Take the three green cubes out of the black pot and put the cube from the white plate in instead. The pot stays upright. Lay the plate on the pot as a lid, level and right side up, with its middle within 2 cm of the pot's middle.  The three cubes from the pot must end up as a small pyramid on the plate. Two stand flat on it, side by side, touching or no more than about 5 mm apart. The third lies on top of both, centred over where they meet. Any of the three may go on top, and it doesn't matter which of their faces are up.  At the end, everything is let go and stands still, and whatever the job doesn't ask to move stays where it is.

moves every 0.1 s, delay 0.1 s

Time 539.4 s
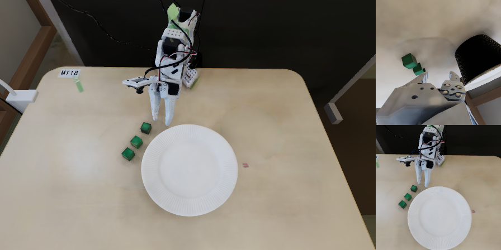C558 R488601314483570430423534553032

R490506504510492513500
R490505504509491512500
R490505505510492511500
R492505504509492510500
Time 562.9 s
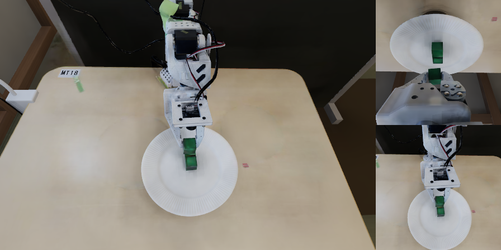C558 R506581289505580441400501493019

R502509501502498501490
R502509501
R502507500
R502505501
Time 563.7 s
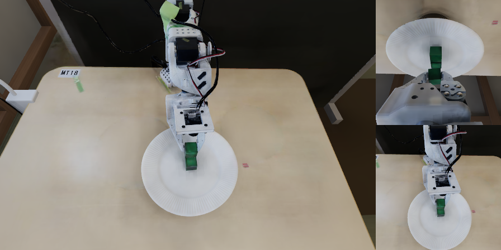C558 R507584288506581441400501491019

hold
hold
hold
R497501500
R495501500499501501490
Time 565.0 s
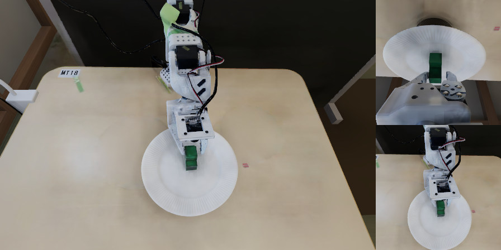C558 R507587289506581442401500489027

R495482503
R496470506
R496464513
R495466520
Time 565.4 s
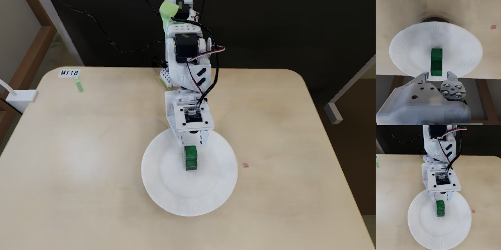C558 R506581291505583444400500490028

R495473518
R496480513
R497489507
R497493503
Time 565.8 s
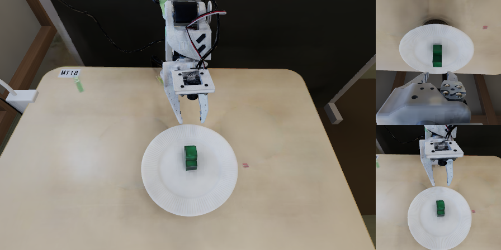C558 R505573297505582443400500490028

R497496501
R497497501
R498497501
R498496501
R498497501
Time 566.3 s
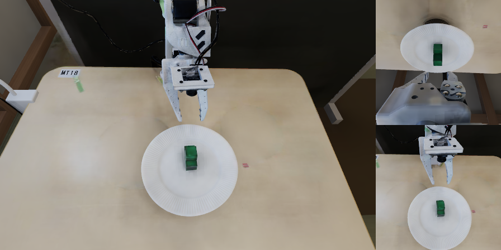C558 R505572297505582443400500491028

hold
hold
hold
hold
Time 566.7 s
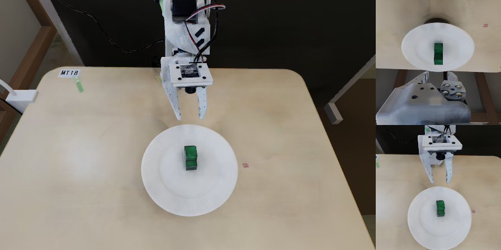C558 R505572297505581442400499491028

hold
hold
hold
hold
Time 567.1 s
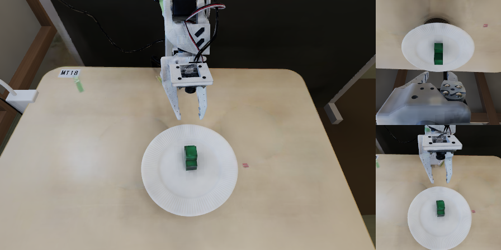C558 R505572297505581442400499491028

hold
hold
hold
hold
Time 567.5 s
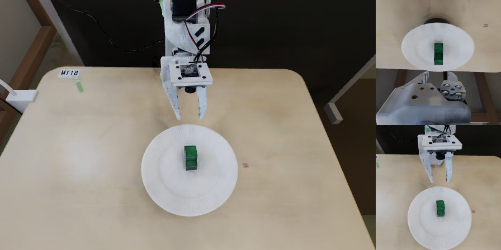C558 R505572297505581442400499491028

hold
hold
hold
hold
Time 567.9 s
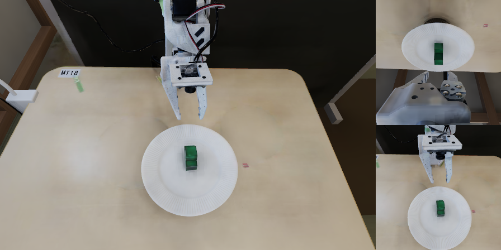C558 R505572297505581442400499491028

done
